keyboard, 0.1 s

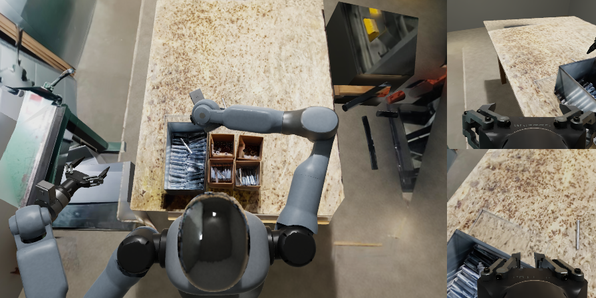R -95 1068 501, -16 91 37, 91 -2 42, 22. L -466 976 274, 30 56 77, 93 1 -37, 103. Camera 1248, 1 95 32, 100 -1 0

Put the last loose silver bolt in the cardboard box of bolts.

R> d16 f7 w22 e2
